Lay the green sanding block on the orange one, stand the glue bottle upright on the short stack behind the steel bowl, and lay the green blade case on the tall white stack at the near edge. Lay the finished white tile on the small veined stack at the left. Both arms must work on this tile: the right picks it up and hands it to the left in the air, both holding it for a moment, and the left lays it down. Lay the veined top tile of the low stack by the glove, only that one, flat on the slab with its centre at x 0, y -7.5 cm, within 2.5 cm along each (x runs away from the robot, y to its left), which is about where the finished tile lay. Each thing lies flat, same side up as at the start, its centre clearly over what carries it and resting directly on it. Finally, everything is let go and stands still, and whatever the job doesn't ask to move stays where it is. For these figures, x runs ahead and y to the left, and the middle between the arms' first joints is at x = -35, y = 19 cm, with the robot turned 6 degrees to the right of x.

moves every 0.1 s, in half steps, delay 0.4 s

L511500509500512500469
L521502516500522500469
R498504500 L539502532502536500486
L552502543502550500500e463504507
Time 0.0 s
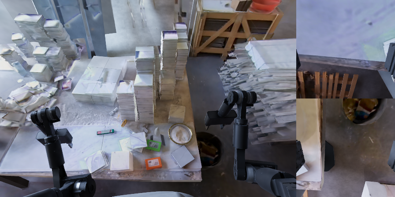C550 R593722379500600504600499506080e607704312 L379726354501600496599499511080e412702295

L558502548500556500500e451502512
L550504549502560502500
L556504549502560502500
L558502549502558502500
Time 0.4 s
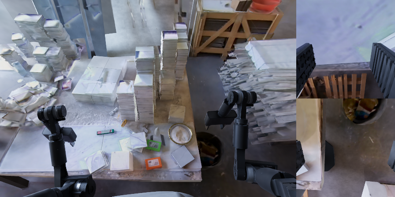C550 R593722379500600503600499506080e607704312 L387726360501600496599498487051e411701296

L562504552502558500500e463478533
L561506554500558500500e458472538
L555510557502558502500
L563512558502558502500
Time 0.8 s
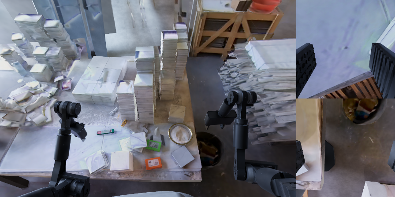C550 R593722379500600504600499506080e607704312 L400728371500600497583498444050e404700300

L565516556502556502500
L565520558502552500500e492452547
L546514542502536500500e488458539
L523506530502524502500
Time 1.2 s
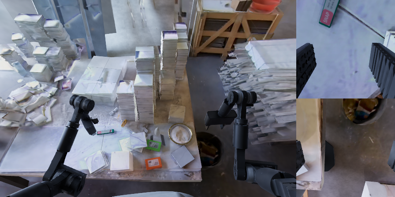C550 R593722379500600504600499506080e607704312 L415730383500600498549498413050e399694308

L511502515500512502500
L502498504
hold
hold
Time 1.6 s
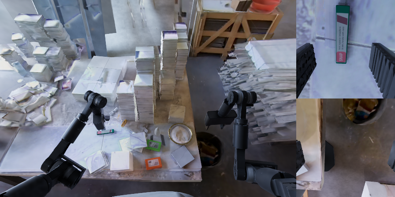C550 R593722379500600504600499506080e607704312 L427734393501600500519499402050e398686315

hold
L496514500
L492530499
L486554499502498500500
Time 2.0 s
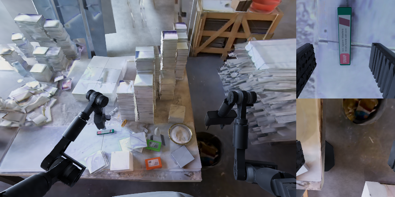C550 R593722379500600504600499506080e607704312 L428735394499600499514499401050e399684317

L480576496
L485578493e477516488
L492570495e483508492
L492548497
L498530496
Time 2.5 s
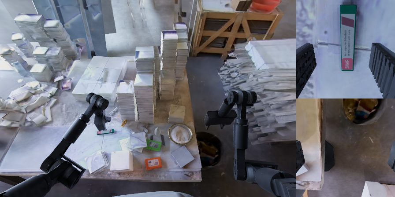C550 R593722379500600504600499506080e607704312 L427742395500600501514501401050e398686315

L500514498
L500504500
hold
hold
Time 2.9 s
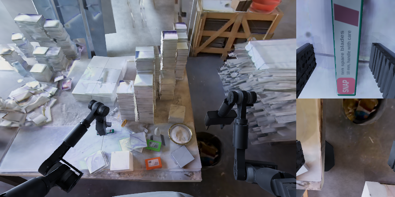C550 R593722379500600504600499506080e607704312 L425754394500600500515500401050e395688313

hold
hold
L498504498500500500460
L500506496500500500460
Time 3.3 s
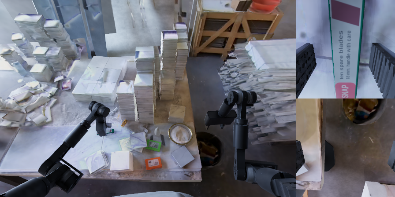C550 R593722379500600504600499506080e607704312 L425756394500600500515500401050e395688313

L500504496500500500467
L500502498500500500477
L500500500500500500477
L500500500500500500477
L500482500
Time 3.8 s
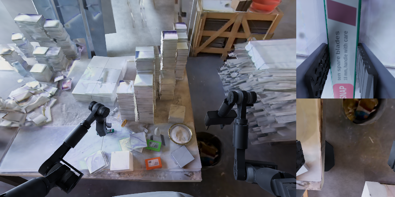C550 R593722379500600504600499506080e607704312 L425756394500600500515500401023e395689313

L500462500
L502458502
L500460502e483488510
L500478502e483490508
L496494504
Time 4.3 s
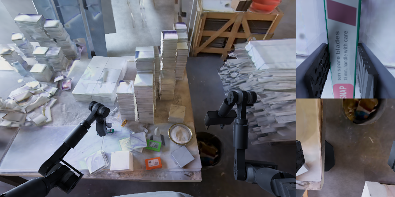C550 R593722379500600504600499506080e607704312 L425755394500600500514500401023e395689313

hold
hold
L507486489
L514474477
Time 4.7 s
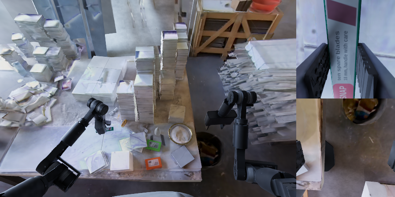C550 R593722379500600504600499506080e607704312 L426749394500600500514500401023e393687314

L528454458
L538436439
L545426430
L551420426
L558430419e518516484
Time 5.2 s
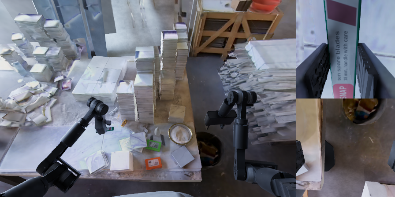C550 R593722379500600504600499506080e607704312 L427744390500600500515500401023e393689313

L560442411e522518482
L561464403
L568480398
L568496396
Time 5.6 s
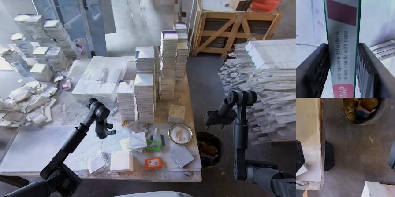C550 R593722379500600504600499506080e607704312 L436728375499600500515500401023e397693309

L568506396e534534455
L556508413e523526464
L540506435
L524518460
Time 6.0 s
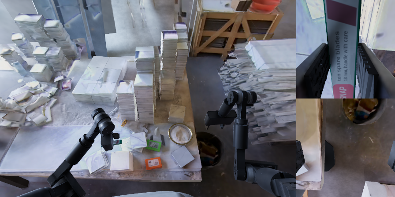C550 R593722379500600504600499506080e607704312 L449720354499600501515501401023e403699302

L514530481
L505528492
L500522496
L498512498
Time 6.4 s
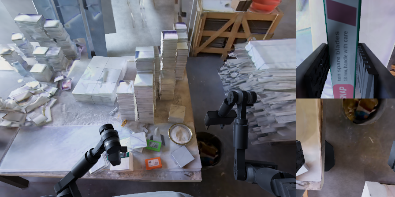C550 R593722379500600504600499506080e607704312 L459722338499600501514501401023e409704295

hold
hold
hold
hold
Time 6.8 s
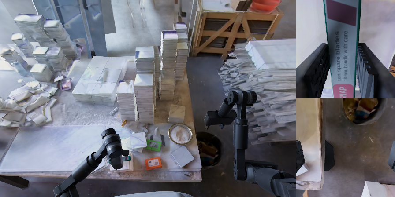C550 R593722379500600504600499506080e607704312 L460726336499600501514501401023e408706292

R478502496500490500500 L500500500500500500517
R458502494500482500500 L500500500500500500517
R423506491498468500500 L500478500500500500510
R393508488498454500500 L500456500
R375508484500448500500 L494448518495492489500
R369508484500446500500 L487448531490484481500
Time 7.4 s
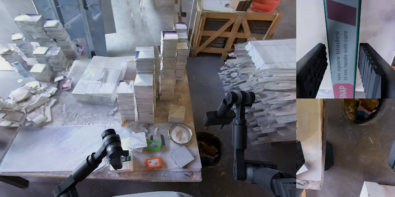C550 R591723379501600503599499510080e606704312 L460727336499600500514500401034e408706292

R367508484498446500500e462484519 L473462550483472470500
R367510484498444500500e458480522 L462478569475464462500e466484525
R371510486500446498500 L455484570472462457500e451484526
R367510484498448498500 L447482571474460459500
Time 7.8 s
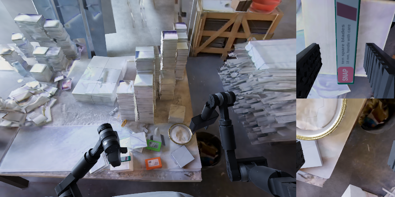C550 R568724376500600503590499543080e599703313 L459719338504600497518496402039e410704295

R367514484498450500500 L454486560472458459500
R367518484500452500500 L461490551472460457500
R375520482498458500500 L464494537472460457500e461506490
R385518483498462500500 L468496525472460457500e456514480
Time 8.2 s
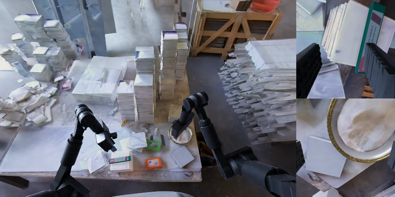C550 R540727372500600501565499576080e588700316 L451714350535592483536470412039e406701299

R417512486498474500500 L462504517472460459500
R447508491500484500500 L469504509470460457500
R474504496500492500500 L473504506470462455500
R494500497 L473504506470460457500e495530447
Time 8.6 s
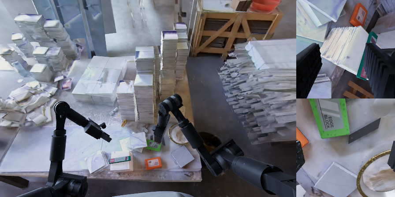C550 R514732369500600500535500594080e575695319 L444711360568571481545439434039e402701298

Re511494511 L473504506470460457500e495532441
Re513492513 L470510503472462457500
L474508504472462459500
L476506504472464459500
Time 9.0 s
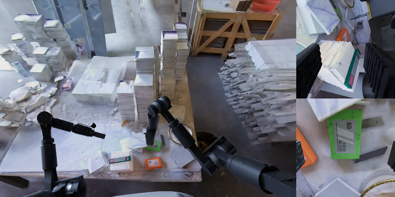C550 R504734368500600500525500597080e568691319 L439711362591541493535414463039e401706290

L482506502481474470500e509520449
L490506501488484481500e494518455
L494508495493492491500
L498504498
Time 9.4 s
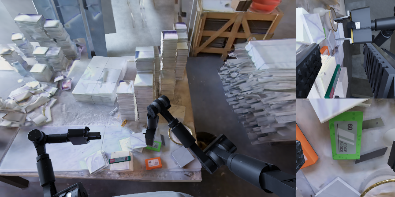C550 R503733368500600500525500597080e569691321 L433711364598511515512401491039e403711279

hold
hold
hold
R502514500
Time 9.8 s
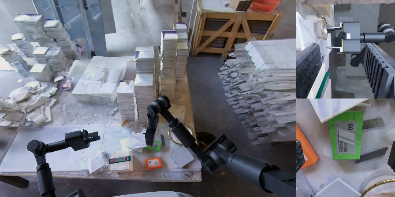C550 R503733368499600500525500597080e569691321 L431712364597500526500400500039e405714272

R504530498
R511556495
R515578493
R511578493
R507572493
R503550494
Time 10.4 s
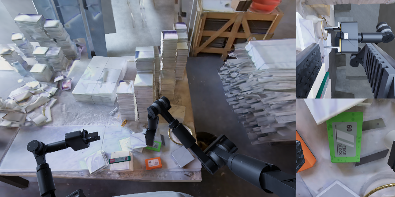C550 R504737368499600500525500597080e570692320 L431712364597500526500400500039e405714272

R502530496
R500514498
R500504498
Re507498507
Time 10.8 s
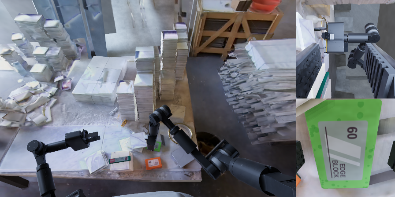C550 R505752367499600500525500597080e572696316 L431712364597500526500400500039e405714272

Re507498507
hold
hold
hold
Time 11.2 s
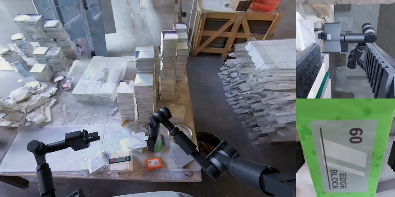C550 R505755367499600500525500597080e573697315 L431712364597500526500400500039e405714272

hold
R500500498500498500460
R500500498500498500460
R500500498500500500460
R500500500500500500460
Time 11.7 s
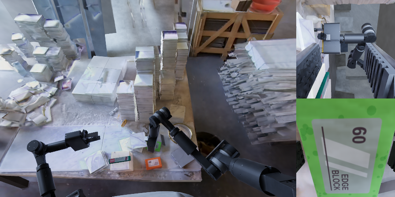C550 R505755367499600500525500597080e573696316 L431712364597500526500400500039e405714272

R508492499500500500460
R516482497500500500460
R524474498
R528470499
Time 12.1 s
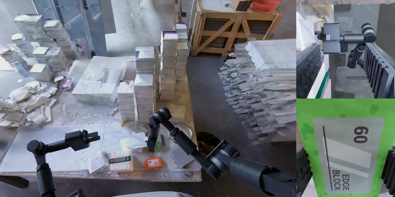C550 R505755367500600500525500597052e574697316 L431712364597500526500400500039e405714272

R518464500
R508458501
R502474502
R500492502
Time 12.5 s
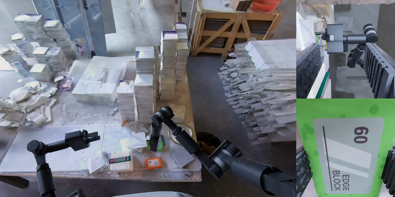C550 R509751366500600500524500597052e576697316 L431712364597500526500400500039e405714272

hold
hold
R504498478500490500490
R506494456500480500490
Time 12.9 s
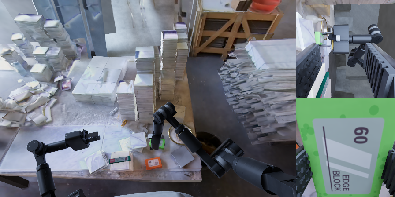C550 R511745366500600500524500597052e578696317 L431712364597500526500400500039e405714272

R497492425500466500490
R487492396500454500490
R475500403502460500490
R463504418502468500490
R473514447500480500490
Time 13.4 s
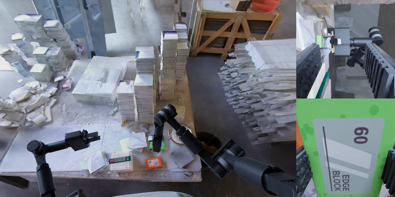C550 R511743360500600500514500599052e580698316 L431712364597500526500400500039e405714272

R484526474498490500490
R495528489
R498524496
R500512498
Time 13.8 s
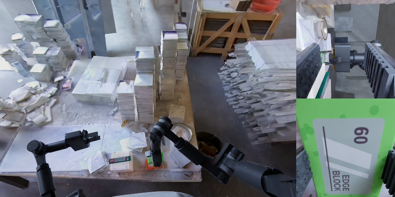C550 R507744342500600501487499599052e582701312 L431712364597500526500400500039e405714272

R500502496
hold
hold
R500502500500500500528
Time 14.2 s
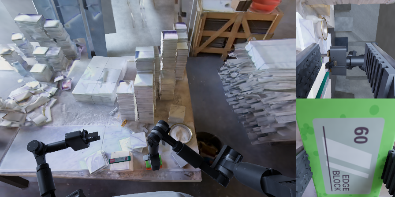C550 R505748340500600500484500599052e581702310 L431712364597500526500400500039e405714272

R500500500500500500528
R500500498500500500519
hold
hold
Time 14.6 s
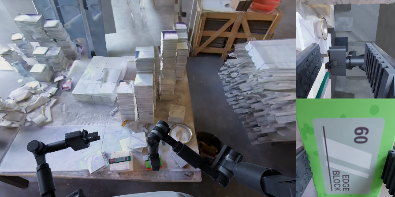C550 R505749339500600500484500599056e581702310 L431712364597500526500400500039e405714272

hold
R500478500
R500458502
R501446516504514504500
R504442526506526505500
R504454541505542507500
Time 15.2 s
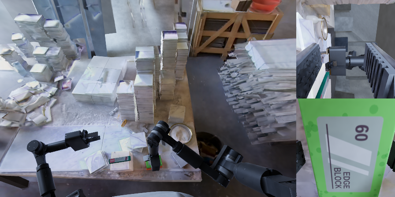C550 R505748339500600500484500599079e581702310 L431712364597500526500400500039e405714272

R505464553507554509500
R509468555507558511500
R509468555505560511500
R511468555505560509500
